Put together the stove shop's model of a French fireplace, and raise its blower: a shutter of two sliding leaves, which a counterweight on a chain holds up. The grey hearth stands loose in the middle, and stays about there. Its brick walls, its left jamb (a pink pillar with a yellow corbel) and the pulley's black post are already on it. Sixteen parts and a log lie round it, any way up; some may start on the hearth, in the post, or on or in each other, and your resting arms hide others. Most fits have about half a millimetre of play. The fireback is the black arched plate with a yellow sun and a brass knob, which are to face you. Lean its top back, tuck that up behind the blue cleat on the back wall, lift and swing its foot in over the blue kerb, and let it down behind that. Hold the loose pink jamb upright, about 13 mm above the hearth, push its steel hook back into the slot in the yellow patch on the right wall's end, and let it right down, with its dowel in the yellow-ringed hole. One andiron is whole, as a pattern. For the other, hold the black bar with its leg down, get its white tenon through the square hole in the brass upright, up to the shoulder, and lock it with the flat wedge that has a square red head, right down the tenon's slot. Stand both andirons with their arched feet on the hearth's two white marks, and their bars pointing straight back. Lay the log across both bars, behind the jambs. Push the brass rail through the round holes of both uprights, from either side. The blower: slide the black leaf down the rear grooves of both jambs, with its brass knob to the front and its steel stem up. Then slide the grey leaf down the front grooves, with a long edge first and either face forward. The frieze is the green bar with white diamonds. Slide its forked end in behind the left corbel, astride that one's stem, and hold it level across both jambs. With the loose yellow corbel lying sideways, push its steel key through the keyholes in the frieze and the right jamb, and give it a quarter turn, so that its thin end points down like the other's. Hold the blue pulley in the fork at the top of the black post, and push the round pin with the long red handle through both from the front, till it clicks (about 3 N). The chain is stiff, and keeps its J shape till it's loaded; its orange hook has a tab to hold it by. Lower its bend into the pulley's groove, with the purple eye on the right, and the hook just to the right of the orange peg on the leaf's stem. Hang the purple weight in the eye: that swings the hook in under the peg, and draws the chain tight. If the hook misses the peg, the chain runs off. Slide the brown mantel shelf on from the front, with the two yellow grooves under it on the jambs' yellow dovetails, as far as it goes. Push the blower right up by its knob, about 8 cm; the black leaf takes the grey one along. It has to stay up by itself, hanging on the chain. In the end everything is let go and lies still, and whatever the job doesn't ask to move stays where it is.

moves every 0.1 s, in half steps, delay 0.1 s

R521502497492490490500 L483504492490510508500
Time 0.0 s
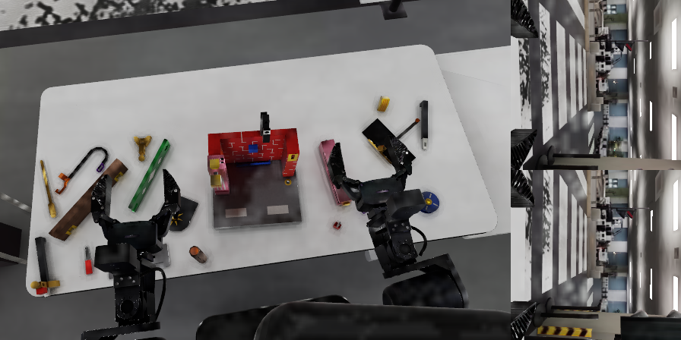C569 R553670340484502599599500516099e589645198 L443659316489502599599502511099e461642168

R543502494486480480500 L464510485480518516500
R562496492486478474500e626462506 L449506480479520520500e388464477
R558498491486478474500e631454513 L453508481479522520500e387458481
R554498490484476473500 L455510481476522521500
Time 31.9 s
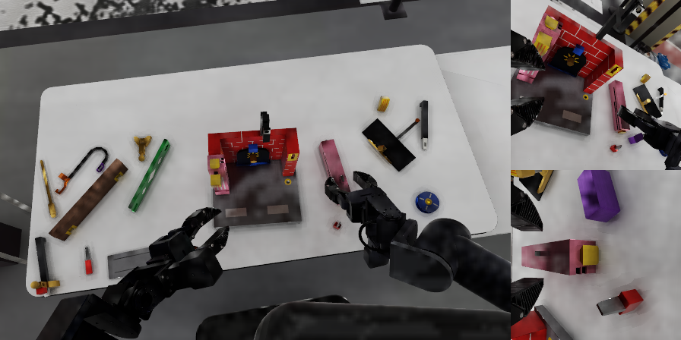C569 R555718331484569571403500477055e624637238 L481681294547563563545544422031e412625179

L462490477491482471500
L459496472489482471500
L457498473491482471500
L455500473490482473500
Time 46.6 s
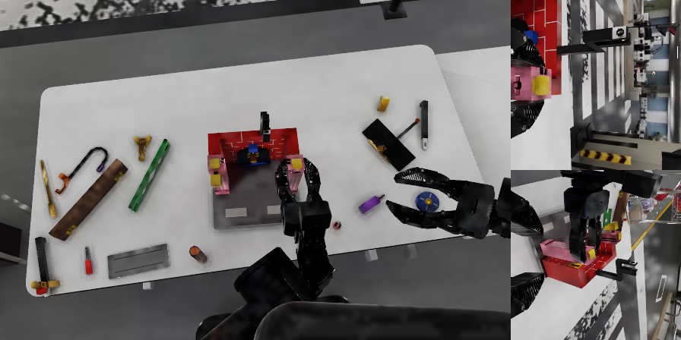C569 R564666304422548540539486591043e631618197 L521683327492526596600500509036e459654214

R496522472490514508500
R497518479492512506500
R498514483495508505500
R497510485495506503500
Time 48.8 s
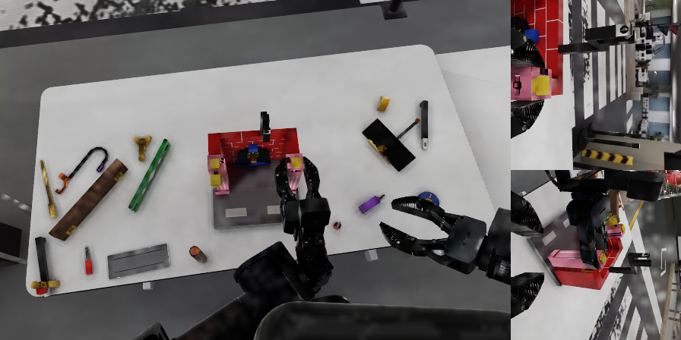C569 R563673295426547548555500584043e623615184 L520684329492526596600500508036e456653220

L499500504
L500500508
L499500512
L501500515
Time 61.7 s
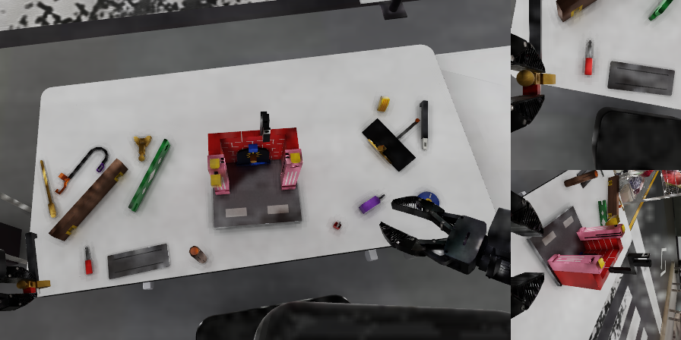C569 R563673295426547548555500584043e623615184 L382701262527596503531494405026e389583201

L572470507490510491490
L570470509491510494490
L570472509491510494490
L572472509493510494490
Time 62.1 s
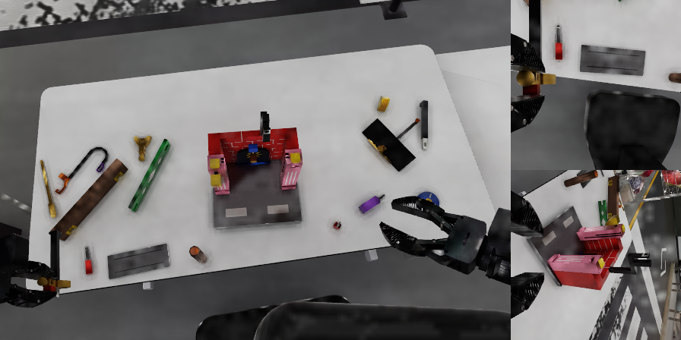C569 R563673295426547548555500584043e623615184 L396695262531595493524485404026e389581201

L571476511495508497490
L575478512495510497490
L575478512495510495490
L575480514495508497490
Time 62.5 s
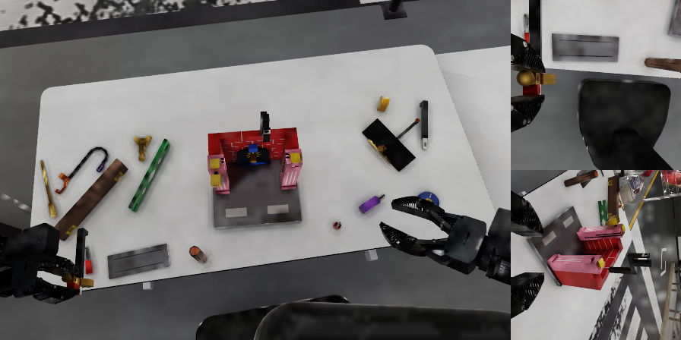C569 R563673295426547548555500584043e623615184 L410691263533593486518479404026e389581202

L573482513496506499490
L577482514499508498490
L575484512499508498490
L575486514500508500490
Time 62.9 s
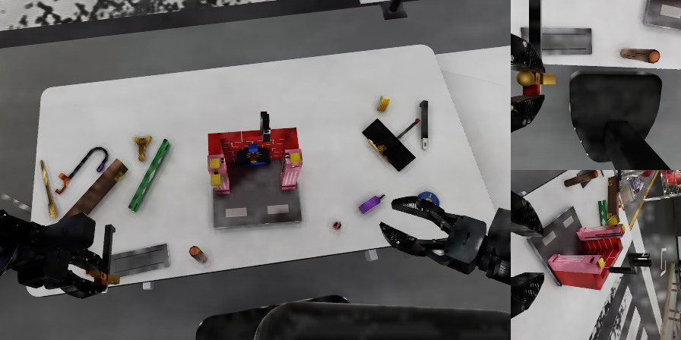C569 R563673295426547548555500584043e623615184 L425688265533592481514475404026e389586204

L575486514500508500490
L577488514502506499490
L577490514502506499490
L575490514502508500490e513558522
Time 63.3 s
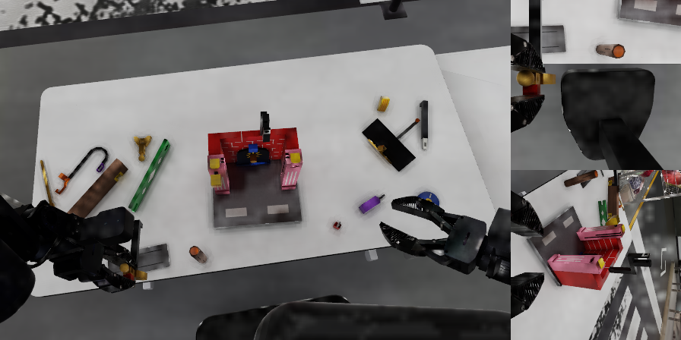C569 R563673295426547548555500584043e623615184 L439687267532593480510475404026e390593208

L577492512502508499490e517562525
L580494511503506497490
L574494510502508499490
L575492512505508497490
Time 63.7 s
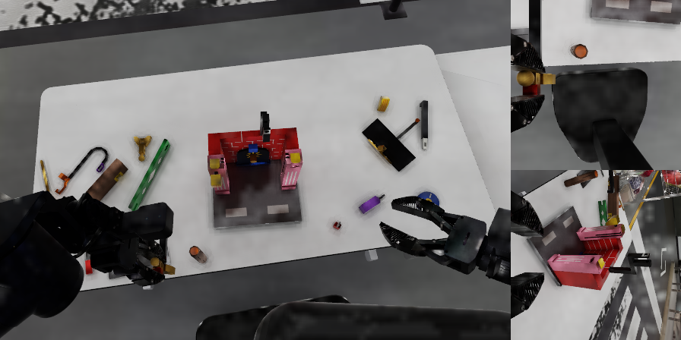C569 R563673295426547548555500584043e623615184 L454686270531593480506477403026e393605214

L577494512505508497490
L575496512505508497490
L574498516505508497490
L571500519505506497490
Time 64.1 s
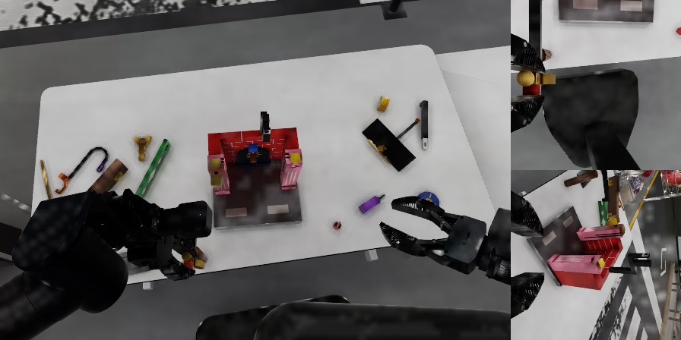C569 R563673295426547548555500584043e623615184 L469685273531593482501481402026e399614222

L571502521505506497490
L568506527504504499490
L564508532504502499490
L564510534506502499490
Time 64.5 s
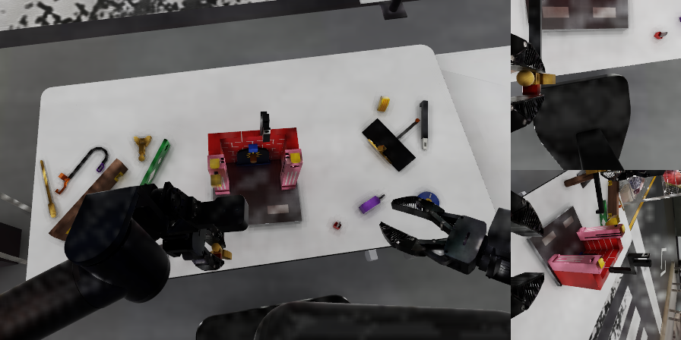C569 R563673295426547548555500584043e623615184 L483686278532594484498484401026e406622232

L559514539508500500490
L556516542506500501490
L551518545505498503490
L547520551507496504490
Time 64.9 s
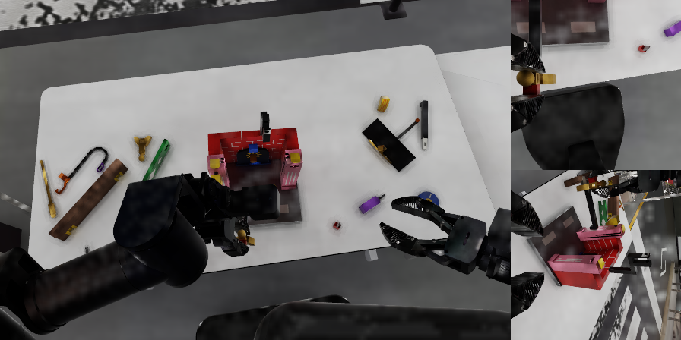C569 R563673295426547548555500584043e623615184 L495689286531594489498489401026e416627242

L545522552507494504490
L545522554507494504490
L543522553507494504490
L540524555507494506490
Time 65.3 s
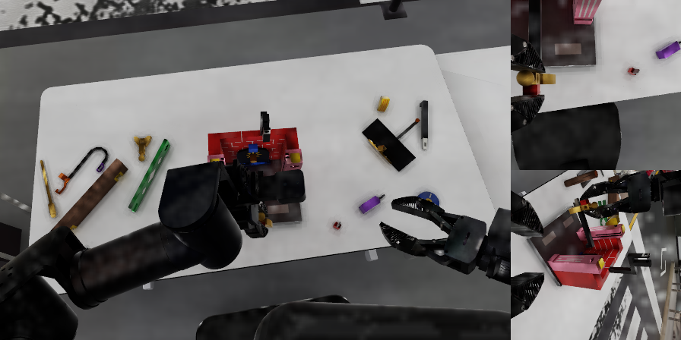C569 R563673295426547548555500584043e623615184 L505694297529596495502494400026e427631250

L539524553507494506490e562518525
L537534550507494506490e560522515
L534544539503494503490
L523534526
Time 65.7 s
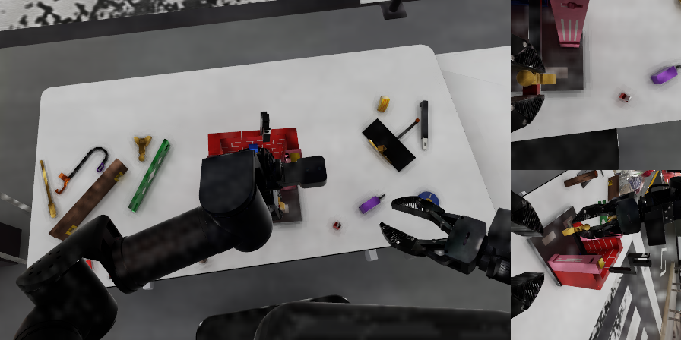C569 R563673295426547548555500584043e623615184 L513700307526597501507499400026e438634254

L509534513
L503538505
L500538498
L502520499
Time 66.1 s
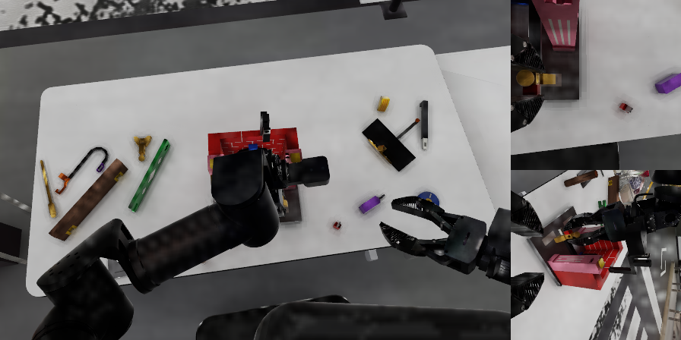C569 R563673295426547548555500584043e623615184 L514708310525597502508500400026e443636253

L504514501
L504516501
L502518499
L502516499
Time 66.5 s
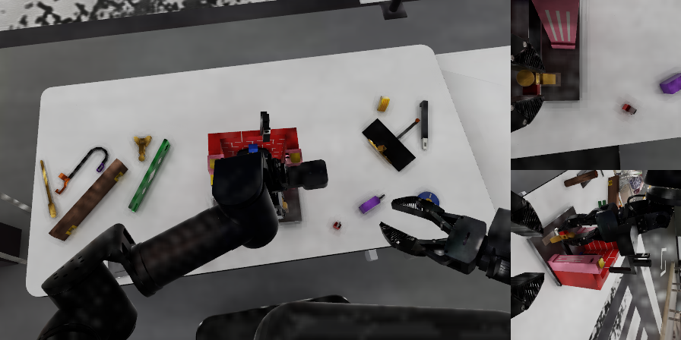C569 R563673295426547548555500584043e623615184 L514712310525597502508500400026e444638252

L504512501
L504512501
L504514501
L502510500
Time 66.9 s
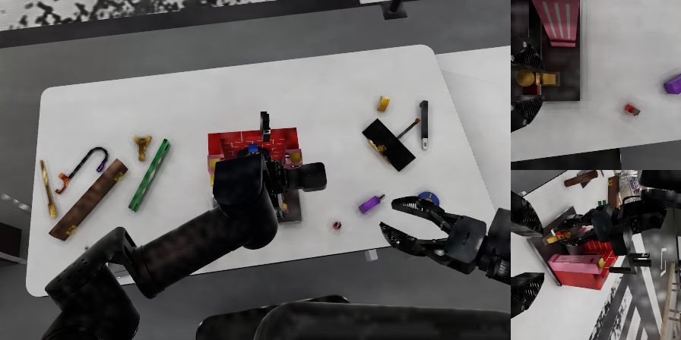C569 R563673295426547548555500584043e623615184 L514715310525597502508500400026e444638251

hold
hold
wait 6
L501502502
L503506505499500498490
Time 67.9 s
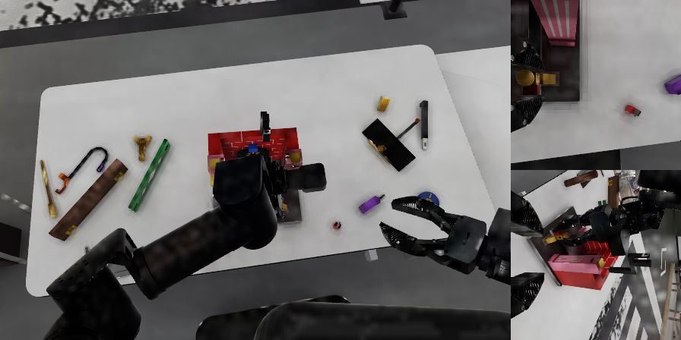C569 R563673295426547548555500584043e623615184 L515716310525597502508500400026e445639251

L501510502
L498512501
L500508500
hold
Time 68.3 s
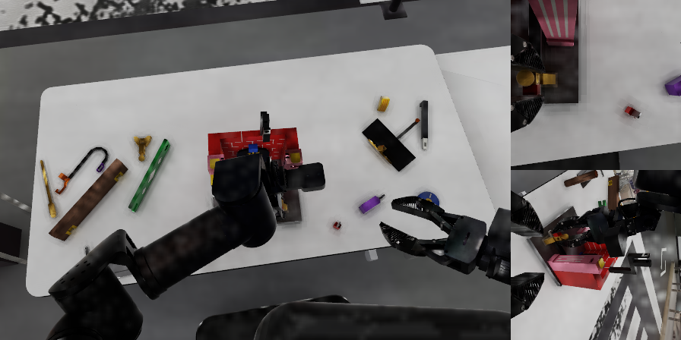C569 R563673295426547548555500584043e623615184 L515717310526596501508499400026e445639251

hold
hold
L498500500500500500514
L498500500500500500513
L500500500500500500511
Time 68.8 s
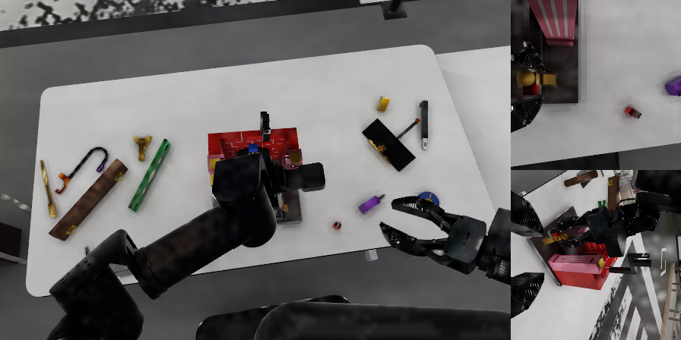C569 R563673295426547548555500584043e623615184 L515718311526596501508499400030e446639251

hold
hold
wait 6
R515510524496508499496 L492480498
R531520549493518496500 L486458499
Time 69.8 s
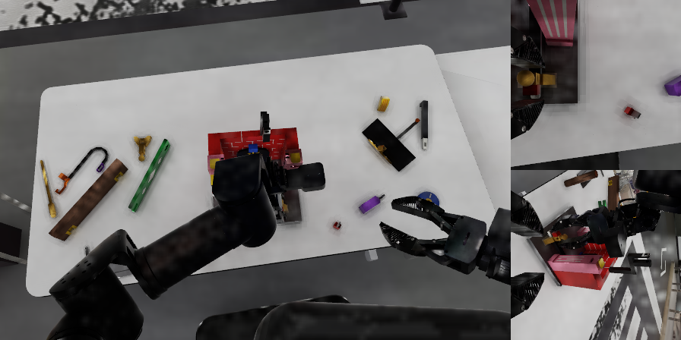C569 R564674296426547549556500583042e623616185 L515717310526596501508499400038e445639251

R537522560493520496500 L485446503
R537520560493520496495 L479440503504510499500
R539520561493520494495 L469438501504520499500
R539518561493520496500 L462436503504522499500
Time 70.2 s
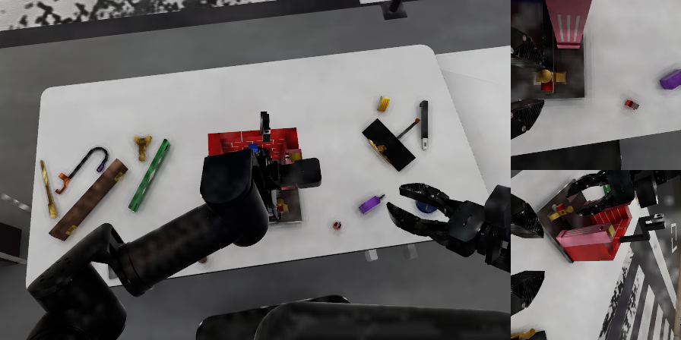C569 R571679307436552556567504574038e623621190 L511707309527596500503499400038e439635252

R539520561493520496500 L464436504505524497500
R539520561493522496500 L462438503505526497500
R535520560493520496500 L460440503504524499500
R535520560493520496500 L457440506506524499496
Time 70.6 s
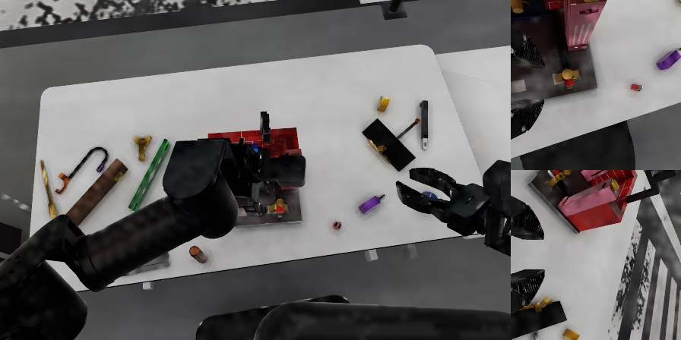C569 R580684319447558562578506562035e622628198 L503695309528596497486501401038e427628252

R536522562493520496500 L455442506507524498500
R535520560493520496500 L453444509508524500500
R535520560493520496493 L452450511510524500500
R534520562493520496493 L451452515512524501500
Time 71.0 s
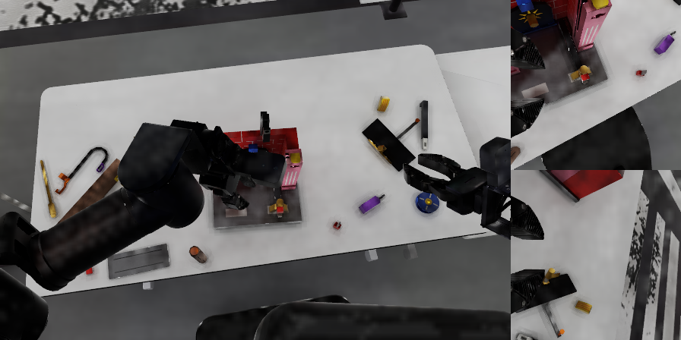C569 R588689331459563565587506549034e621634207 L494685309528596496468506405034e417621251

R534520562493520496494 L447456516512522503500
R533518561492520498494 L446464520513520505495
R534520562492520498495 L441474523515520506495
R534520562493520496500 L441478525515518506500
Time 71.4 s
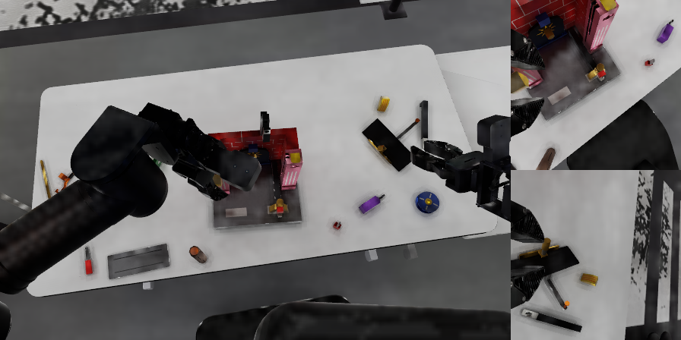C569 R596694342471568567593506535026e618640219 L483677312525597500453513413032e410614248

R533522559493522496500 L437488530515516508500
R533520561492522498500 L437496532516516510500
R533520559492520498500 L435502532516516510500
R534520562493520496500 L438510528516516510500
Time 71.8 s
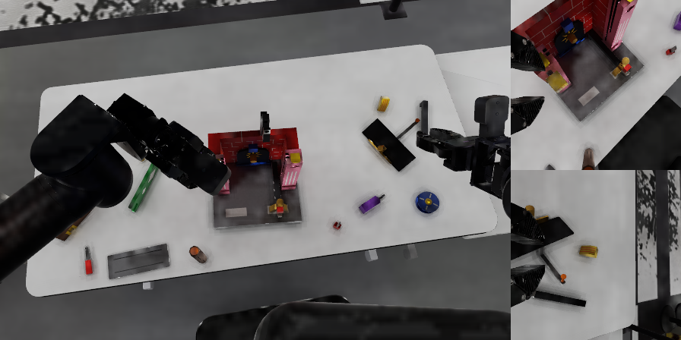C569 R603699354483573566598505519024e614644233 L471676318521598508441519422030e405610244

R535522560493520496500 L435516530516516510500
R533522559492520498500 L436520528514516510500
R535522560490522498500 L434524527514516510494
R533522559491522496500 L434528525514518512494
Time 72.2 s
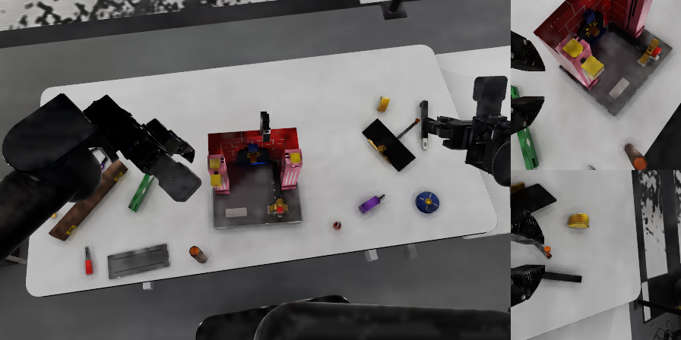C569 R612704365495577563600503504024e609645247 L459679324516597517430524433029e402607242

R529520558493518496500 L437528524512518511495
R523526549494514499500 L441530525512518509500
R520530544496512499500 L440536527512520511500
R516530537496510499500 L443536521510518511500
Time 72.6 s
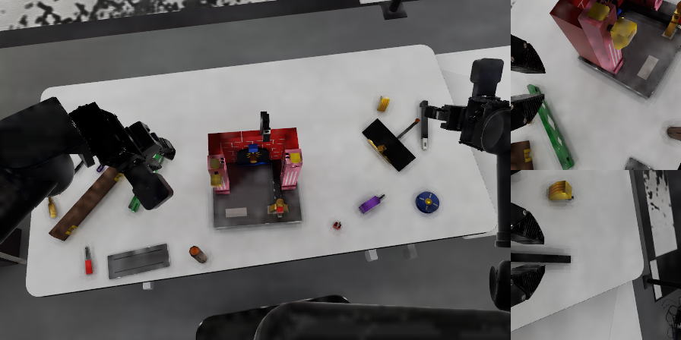C569 R618709376505580559600500491024e604642261 L447686329512596525419524446024e401605241

R508532529 L451536525512518511500e507510506
R503536521 L452540530511518513500e510512509
R499538514 L459540523510516511500
R498522508 L461544526510518511500
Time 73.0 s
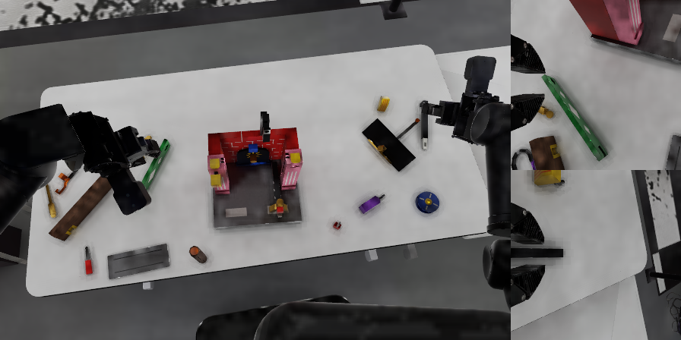C569 R620716381507581558599500488024e602640268 L436694335508594532411521460024e402607243

R497504503 L461548532511520513500
L466544529509516514500
L468546529509516514500
L474546533509516514500
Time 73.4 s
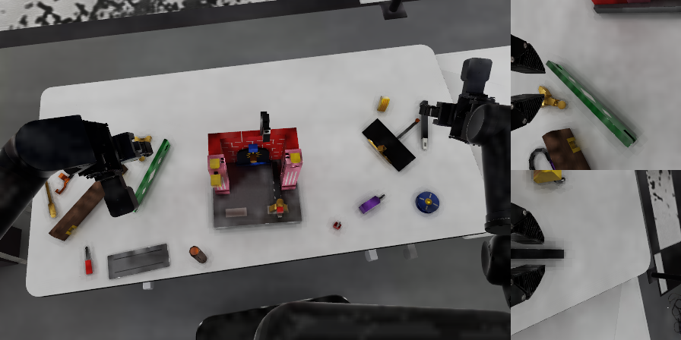C569 R620718382507581558599500488024e602639269 L429703341504592539405515474024e405608246

L475544527507514514500
L485524519504508509500
L486520515504506507500
L487520520506508508500
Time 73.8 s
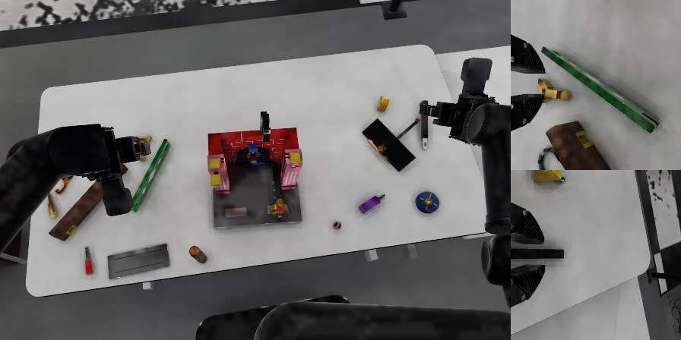C569 R620718382507581558599500488024e602639269 L425711346500590543402508483024e409610250

L488524514504508507500
L491520512502506507500
L491514510503504505500
L494510509503504503500
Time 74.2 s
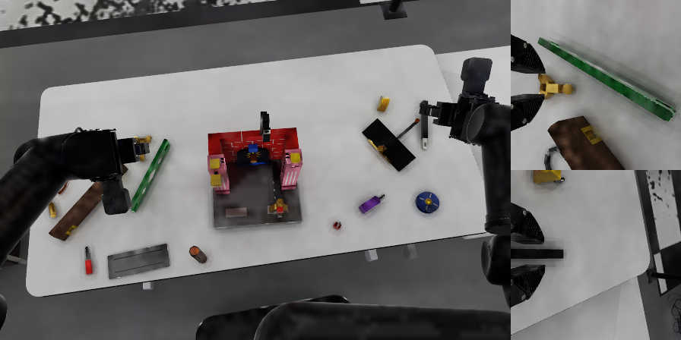C569 R620718382507581558599500488024e602639269 L422715349498589546401503489024e411612252

L494510509503504505500
L496512507
L498512508501504502500
L495510505
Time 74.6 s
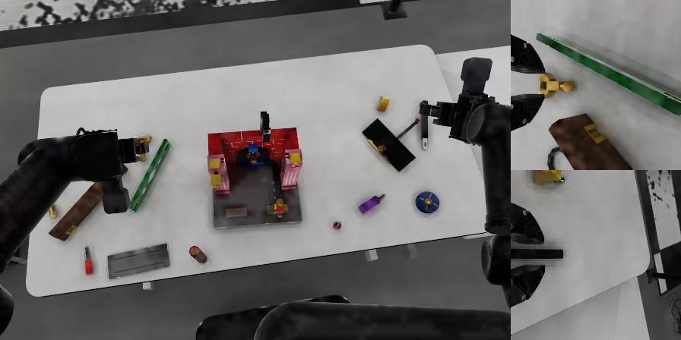C569 R620718382507581558599500488024e602639269 L421717350497588548400501491024e413612253

L498506501
hold
hold
hold
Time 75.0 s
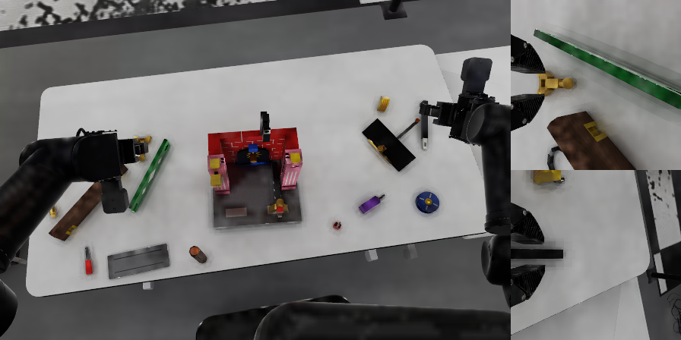C569 R620718382507581558599500488024e601639270 L421718351497588548400501492024e414613254

R501518506
R500532510
R498536508
R499522504
R501516504
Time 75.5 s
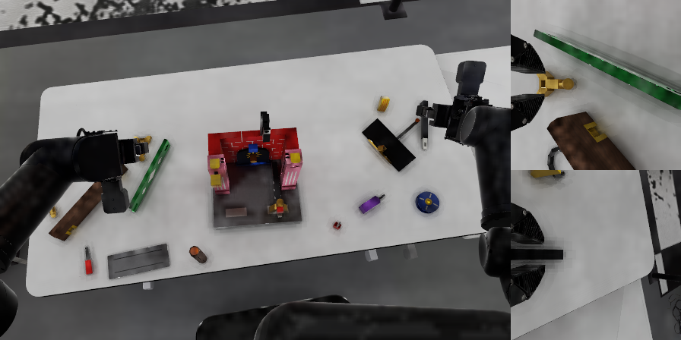C569 R620723383507581558599500488024e600637272 L421718351497588548400501492024e414613254

R501516506
R499516506
R499516506
R499508504
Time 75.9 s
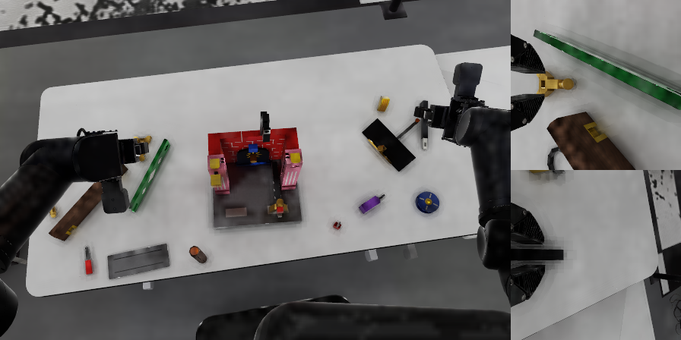C569 R620726384507581558599500488024e599636275 L421718351497588548400501492024e414613254

R500510502
R501512504
R501514504
R500506502500500500476
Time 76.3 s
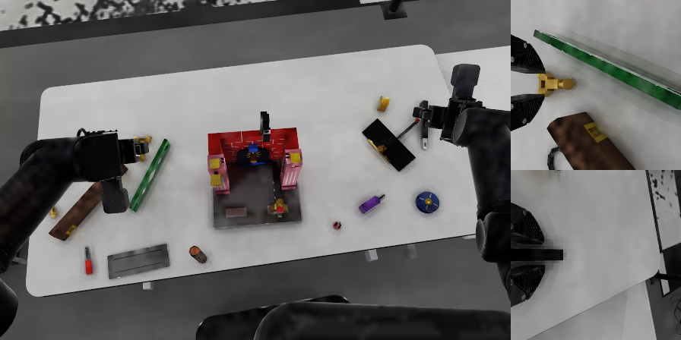C569 R620728385507581558599500488024e599634277 L421718351497588548400501492024e414613254

R500502500500500500476
R500500500500500500485
R500502498500500500487
R500502500500500500487
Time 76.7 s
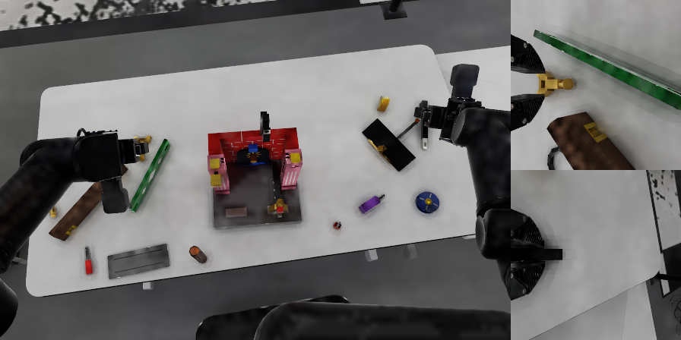C569 R620728386507581558599500488014e598634278 L421718351497588548400501492024e414613254

R500502500500500500487
hold
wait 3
R500486498
R500470498
